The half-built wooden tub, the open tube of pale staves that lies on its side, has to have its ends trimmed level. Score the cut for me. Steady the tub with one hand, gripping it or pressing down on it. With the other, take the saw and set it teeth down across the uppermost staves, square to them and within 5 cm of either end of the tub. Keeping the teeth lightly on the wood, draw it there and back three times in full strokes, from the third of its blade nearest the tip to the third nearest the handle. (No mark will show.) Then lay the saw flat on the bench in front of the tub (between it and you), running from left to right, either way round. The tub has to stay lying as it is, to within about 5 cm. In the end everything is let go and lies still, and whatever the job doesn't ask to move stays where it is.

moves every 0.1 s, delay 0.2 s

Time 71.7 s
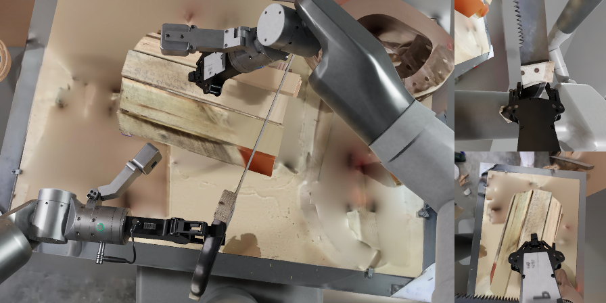C580 R482730329442581502501499600000e574674270 L496708258599495490497401513062e383670218

R503507498 L478499475499504502490
R503507498 L481499478499504502490
R503507498 L483499481499504502490
R503507498 L488500486499503501490
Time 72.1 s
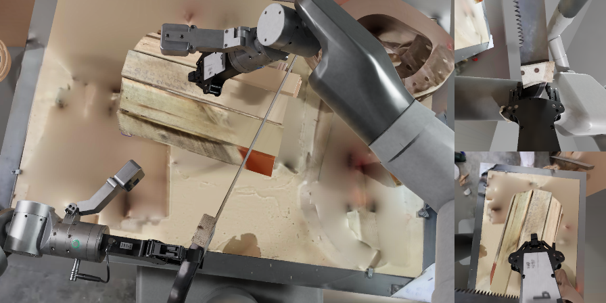C580 R482730329442581501501499600000e574674270 L487706249599496484498401513062e378662215

R503507498 L492501490
R503507498 L497502494
R503507498 L498503496
R503507498 L499503497
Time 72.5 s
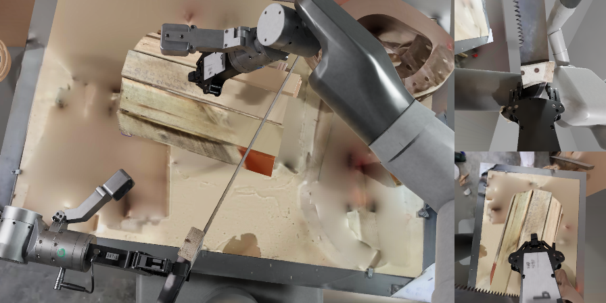C580 R482730329442581501501499600000e574674270 L483705245598497481499401513062e376657215

R503507498 L499503498
R503507498 L499503498
R503507498 L499503498
R503507498 L499503498
R503507498 L499503498
R503507498 L499503498
R503507498 L499503498
R503507498 L499502498
R503507498 L500502499
R503507498 L500502499
R503507498 L500502499
R503507498
R503507498
R503507498
R503507498 L501501501502500500490
R503507498 L501501502504500499490
R503507498 L505500508503500498490
R503507498 L509498514501499497490
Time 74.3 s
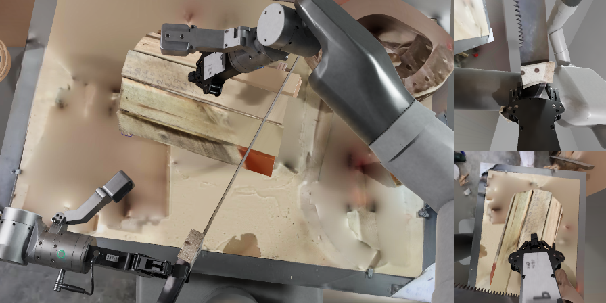C580 R482730329442581501501499600000e574674270 L483706244598497481500401512062e377657215

R503507497 L513498521501498498490
R503507497 L515499525502497499490
R503507497 L518499528501496499490
R503507496 L519499530500496498490
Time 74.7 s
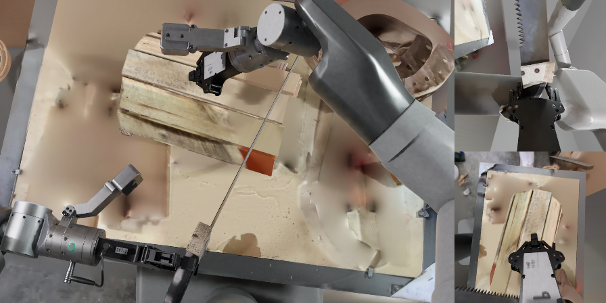C580 R482730330442581502501498600000e574674270 L487708248598497481499401512062e379663216

R503507496 L519500530500496498490
R503507496 L519501530500495499490
R503507496 L518502530501495499490
R503507496 L518503530502495499490
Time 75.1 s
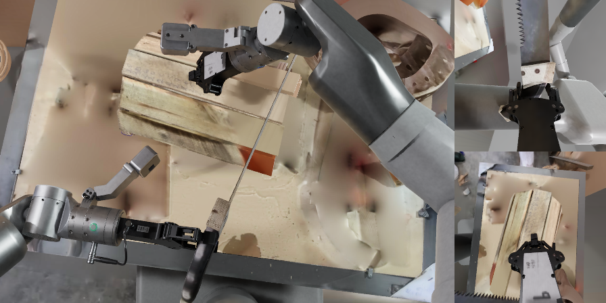C580 R482730330442581502501498600000e574674270 L495709257599495485498401515063e383671219

R503507496 L518502531502494498490
R503507496 L518501531502494498490e513514515
R503507496 L517501532502494498490e513512516
R503507496 L517501532502494498490
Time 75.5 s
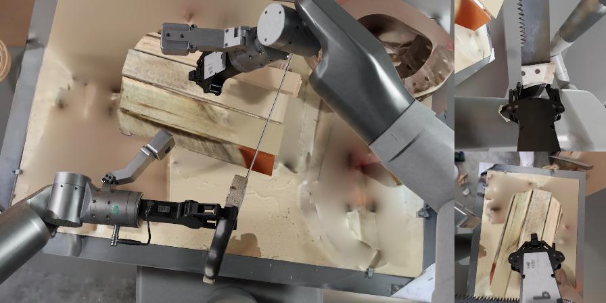C580 R482730330442581502501498600000e574674270 L502712266599495491496401515063e389678222

R503507496 L516500533502493498490
R503507496 L515500533502493498490
R503507496 L513500532502493498490
R503507496 L511500532502493498490
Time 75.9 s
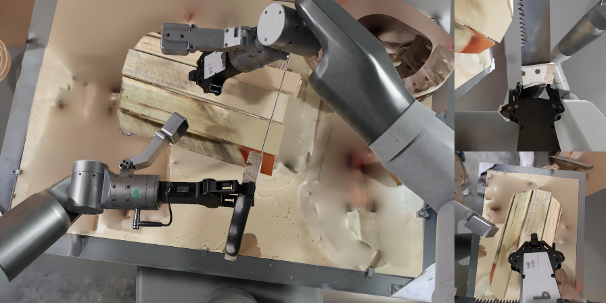C580 R482730330442581502501498600000e574674270 L509715276600494498495401514064e395684227

R503507496 L508499527502494498490
R503507496 L505498523502495499490
R503507496 L502497518502496499490
R503507496 L500497515502497499490
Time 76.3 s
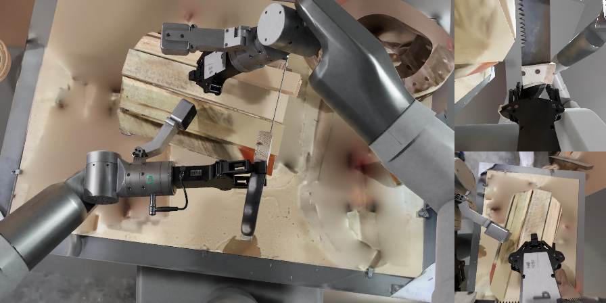C580 R482730330442581502501498600000e574674270 L514717284600493504492401514064e400688230

R503507496 L499496512502497499490
R503507496 L499495509502497499490
R503507496 L499495508502498499490
R503507496 L499495508
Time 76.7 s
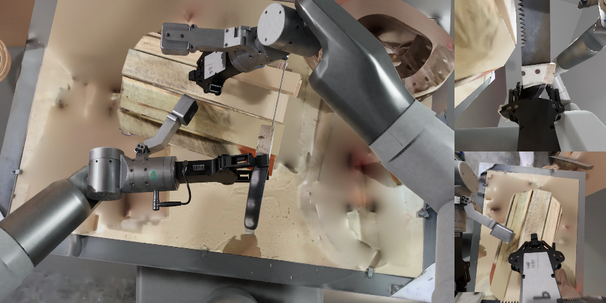C580 R482730330442581502501498600000e574674270 L514717286600493505492401513064e401688231

R503507496 L499495508
R503507496 L499495506
R503507496 L500495504
R503507496 L500495503
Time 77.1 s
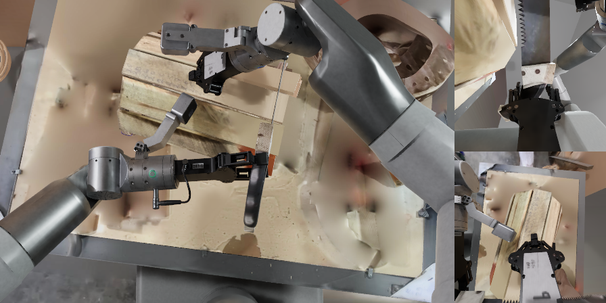C580 R482730330442581502501498600000e574674270 L514717287600493506492401513064e401688231

R503507496 L500495502
R503507496 L501496501
R503507496 L501497500
R503507496 L501497500
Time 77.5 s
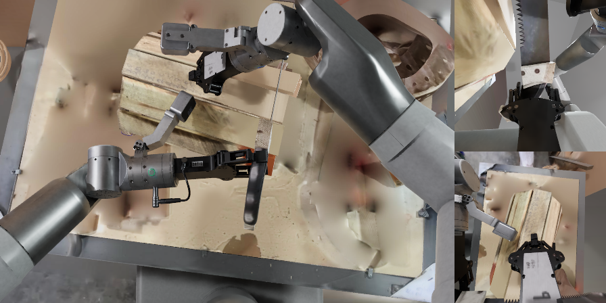C580 R482730330442581502501498600000e574674270 L514717288600493507492401512063e401688231

R503507496 L501498500
R503507496
R503507496
R503507496
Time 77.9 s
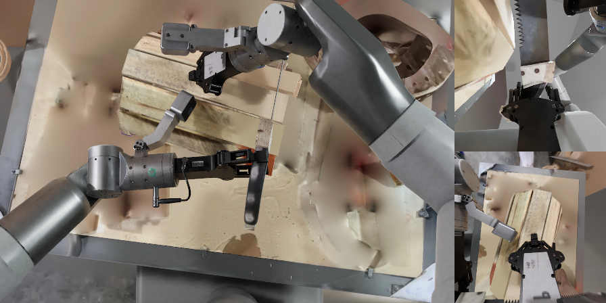C580 R482730330442581502501498600000e574674270 L514716288599492506491401512062e401688231

R503507496
R503507496 L498499497
R503507496 L496499494499501501490
R503507496 L492500486498503502490
R503507496 L490500480499504502490
R503507496 L488498475499505502490
R503507496 L486498472499506502490
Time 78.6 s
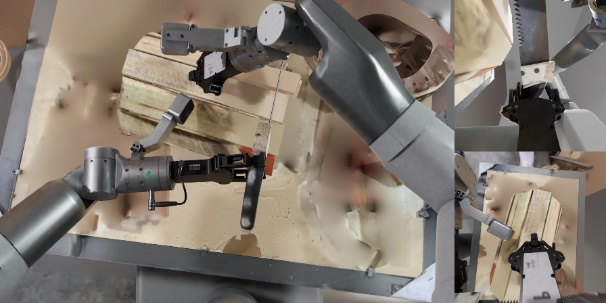C580 R482730330442581502501498600000e574674270 L512715285600493504492401512061e399687230

R503507496 L485497471499506502490
R503507496 L485498472499505502490
R503507496 L484498471499505502490
R503507497 L483498471499505502490
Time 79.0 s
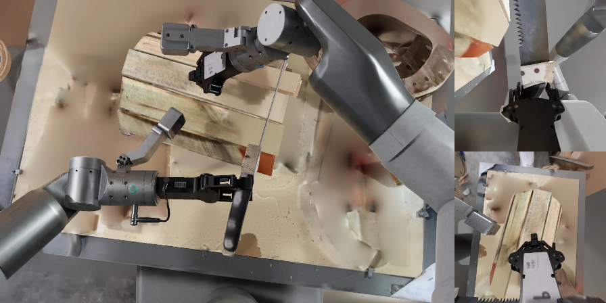C580 R482730330442581502501498600000e574674270 L507713276600494497495401513061e393682226

R503507497 L482498472499506502490
R503507497 L482498472499506502490
R503507497 L481498473499505502490
R503507497 L481498472499504502490
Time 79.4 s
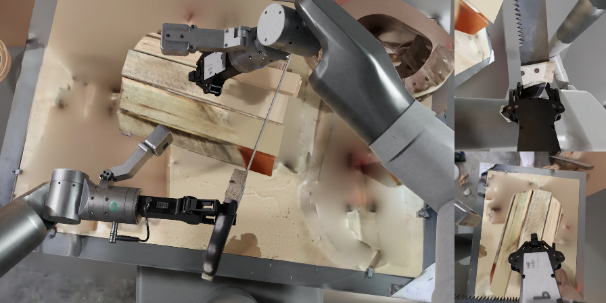C580 R482730329442581502501499600000e574674270 L500710266599495490497401513061e387675223

R503507497 L481499472499504502490
R503507497 L481500472499504502490
R503507497 L481500473499504502490
R503507497 L481500473499504502490
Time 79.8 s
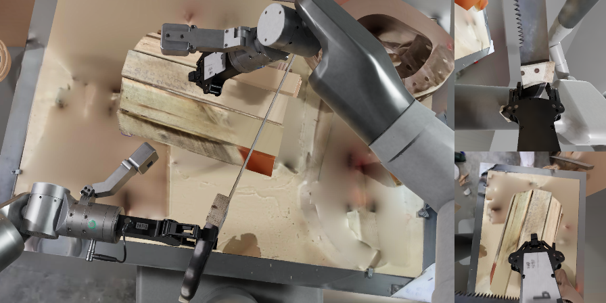C580 R482730329442581502501499600000e574674270 L493708256599496485498401513062e381667219

R503507497 L484500475499503502490
R503507497 L486500478
R503507497 L491501483
R503507498 L495502489
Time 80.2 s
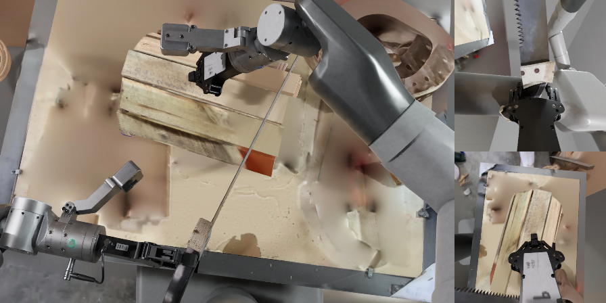C580 R482730329442581502501499600000e574674270 L486706247598497481500401513062e378660217

R503507498 L497503493
R503507497 L498503495
R503507497 L498503496
R503507498 L499504496
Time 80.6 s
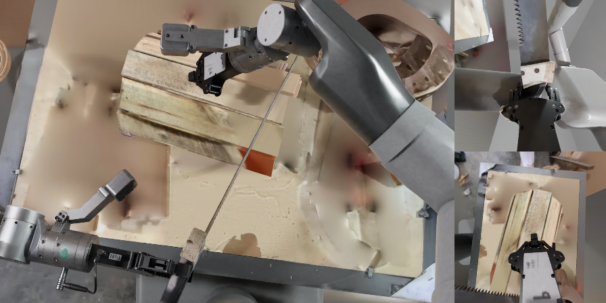C580 R482730329442581502501499600000e574674270 L484705244598498481500401513062e376657216

R503507497 L499504496
R503507497 L499504497
R503507498 L499503497
R503507497 L499503497
R503507497 L499503497
R503507498 L499503498
R503507498 L499503498
R503507498 L499503498
R503507498 L499502498
R503507498 L499502499
R503507498 L499502499
R503507498 L499502499
R503507498 L499502499
R503507498 L499502499
R503507498 L499502499
R503507498
R503507498
R503507498
R503507498
R503507498
R503502498
R503496498
R503481498 L499499500502502501490
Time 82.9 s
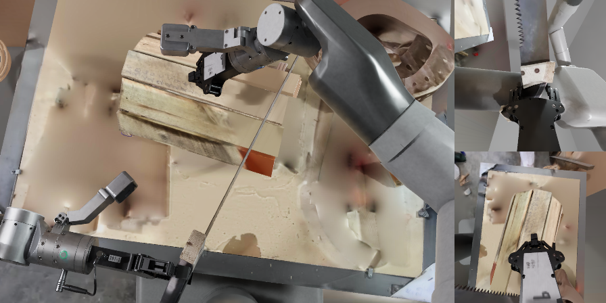C580 R482730329442581501501499600000e575673270 L484705244598498480500401513062e376656216

R501466500501500500500 L499496501504503502490
R504454503503505503500 L497498504511507505490
R511453504504511504500 L496500506517509506490
R517462503504511503500 L496506512521510504490
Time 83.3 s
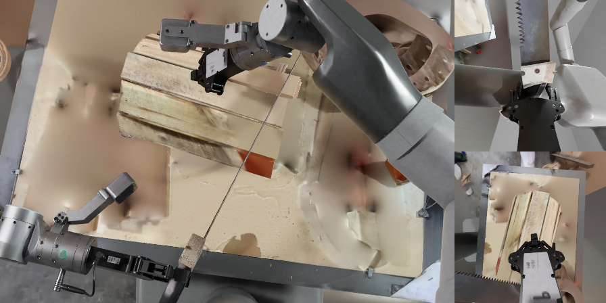C580 R484722328443582502503500600000e577671271 L483707242597503476505401510062e376656216

R517470501503508503500 L496510514522512503490
R513480501502506502500 L495516517522512503490
R509487501502504502500 L495520517523512502490
R503493499 L494523517523512502490
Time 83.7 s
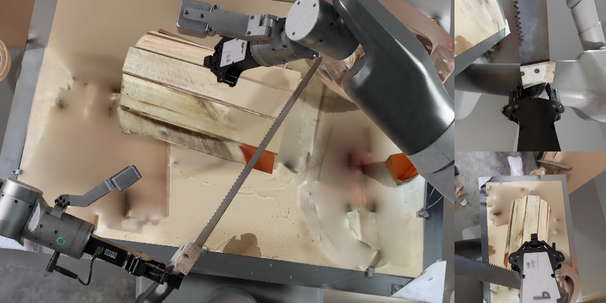C580 R490709329442580514517496598000e585671268 L478716243590522462517403483061e377658219

R501497500 L494525517522512503490
R499498500 L493527517522512503490
R499497500 L494527516522513503490
R499497500 L493528516522514504490
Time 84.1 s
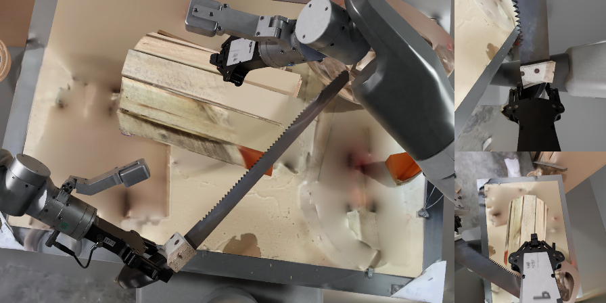C580 R492707329441579516520495598000e587672266 L473731247579543456520415452061e379662224

R499497500 L493528517521513504490
R499498500e502495503 L492529518521513504490
Re502494503 L492530517520513505490
L492528518520513506490
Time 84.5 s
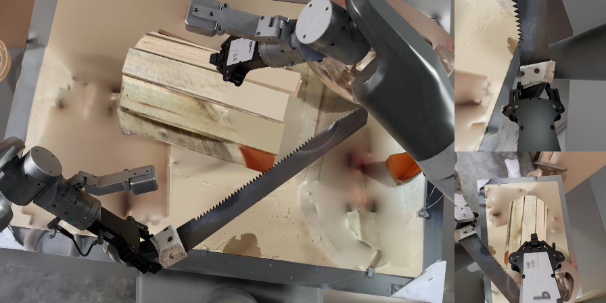C580 R492707329441579516520495598000e587671266 L466748252564564458517435426061e381665227

L492527519520513506490
L491524519520513507490
L491523519519512508490
L493517518517510507490
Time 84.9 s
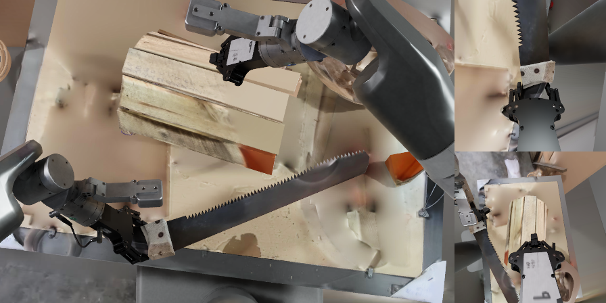C580 R492707329441579516520495598000e588670267 L457764258547583469510460409061e382666229

L496512517515509507490
L499509514513508506490
L502508512511506505490
L506509509508505503490
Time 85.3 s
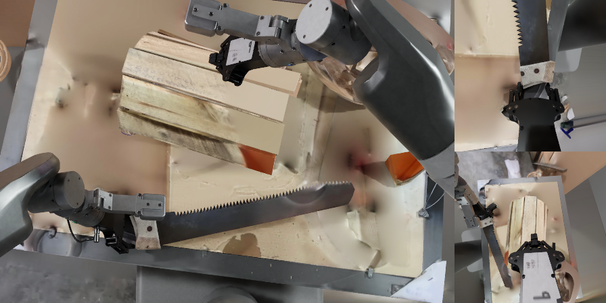C580 R492707329441579516520495598000e588670267 L450774264529594485502484401061e383667229

L509510505506505501490
L510506504504504499490
L510502503503503498490
L511498504502502497490
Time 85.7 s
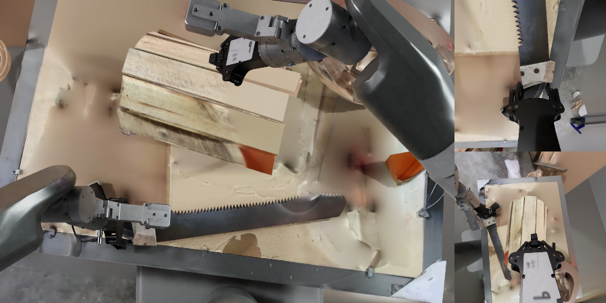C580 R492707329441579516520495598000e588670267 L448780266521598494497495400061e384669230

L500500500500500500490
hold
L501495500
L501495500
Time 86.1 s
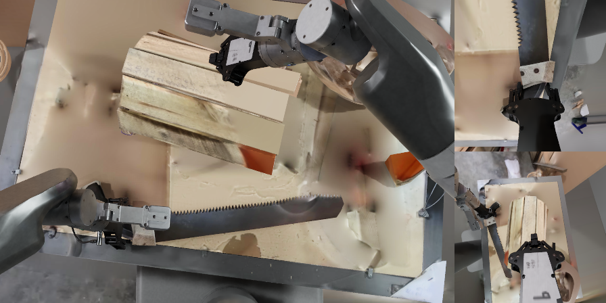C580 R492707329441579516520495598000e588670267 L447780267520598496497496400061e384669229

L503495500
L507495502
L508495502
L508495502
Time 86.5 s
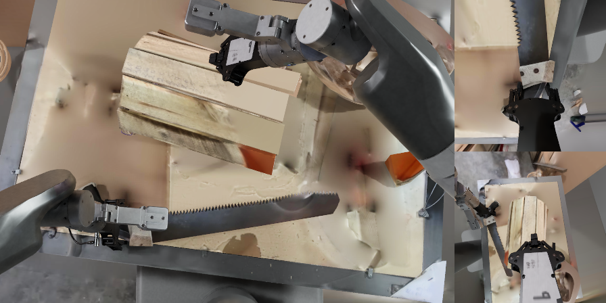C580 R492707329441579516520495598000e588670267 L445780266518598496498496400060e384669229

L508495502
L508496503501501498514
L506496504501501498510
L504498503501500499509
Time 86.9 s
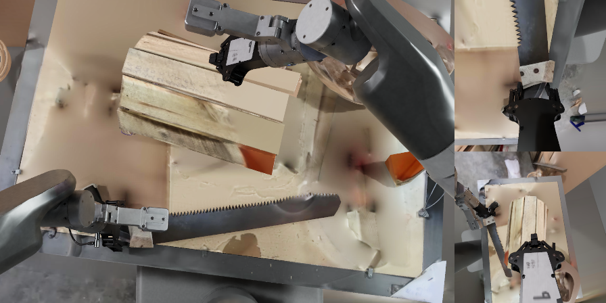C580 R492707329441579516520495598000e588670267 L446780266519598495497495400060e384669229

hold
hold
hold
hold
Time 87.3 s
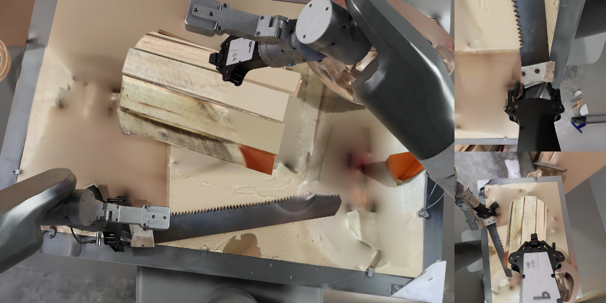C580 R492707329441579516520495598000e588670267 L447779267520598496497496400069e384669229

L500495500
L499490500
L494477501
L491467502
L487461503
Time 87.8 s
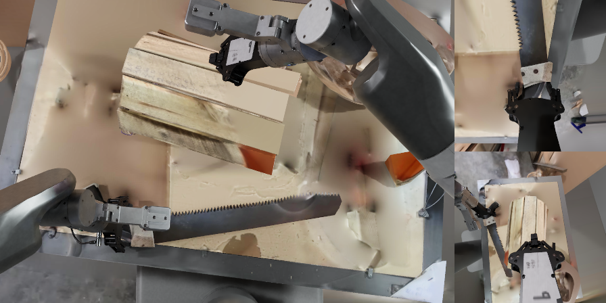C580 R492707329441579516520495598000e588670267 L447776266521598495497496400069e382667229

L483459503
L481465503
L481472503
L485482501
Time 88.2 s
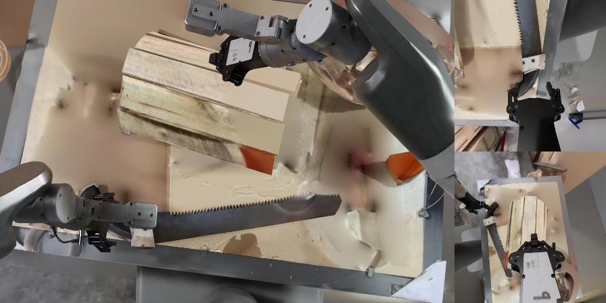C580 R492707329441579516520495598000e588670267 L443761266521598495497496400069e378657226

L489489502
L494495501
L497498501
hold
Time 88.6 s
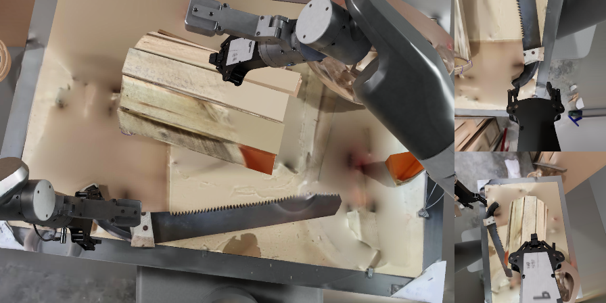C580 R492707329441579516520495598000e588670267 L438755267520598496497496400069e375651223

hold
hold
hold
hold
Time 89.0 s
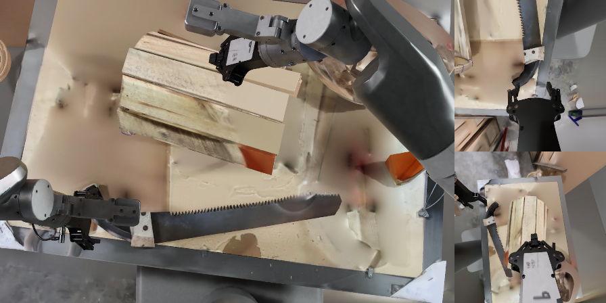C580 R492707329441579516520495598000e588670267 L438755267520598496497496400069e375650223

hold
hold
hold
hold
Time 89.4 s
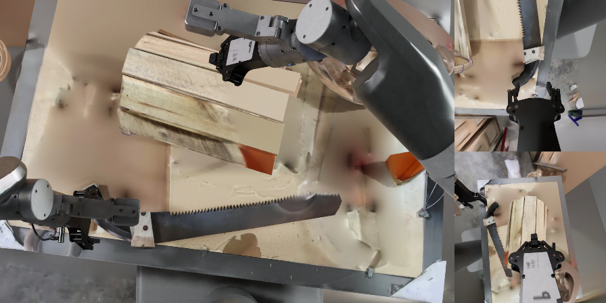C580 R492707329441579516520495598000e588670267 L437755267520598496497496400069e375650223

hold
hold
hold
hold
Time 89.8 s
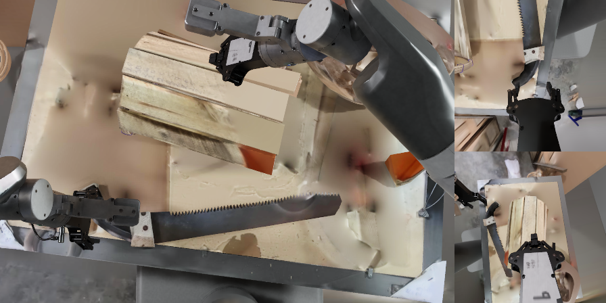C580 R492707329441579516520495598000e588670267 L437755267520598496497496400069e375650223

done
